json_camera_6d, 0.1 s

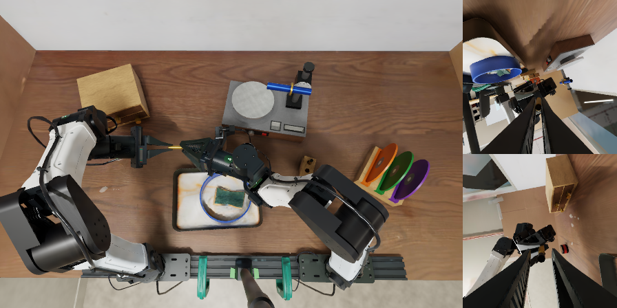R -122 -17 670, -93 -34 17, -1 49 87, 32. L -170 -18 671, 85 -1 53, 0 -100 -1, 9. Camera 786, 0 -34 -94
{"right": {"position": [-0.122, -0.017, 0.670], "rotation": [0.377, -0.806, 0.456, -0.015, 0.488, 0.873], "gripper": 0.032}, "left": {"position": [-0.170, -0.018, 0.671], "rotation": [-0.532, -0.008, 0.847, -0.002, -1.000, -0.011], "gripper": 0.009}}

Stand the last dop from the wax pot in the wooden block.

{"right": {"position": [-0.122, -0.016, 0.670], "rotation": [0.377, -0.806, 0.456, -0.015, 0.488, 0.873], "gripper": 0.026}, "left": {"position": [-0.170, -0.018, 0.671], "rotation": [-0.533, -0.007, 0.846, -0.001, -1.000, -0.009], "gripper": 0.000}}
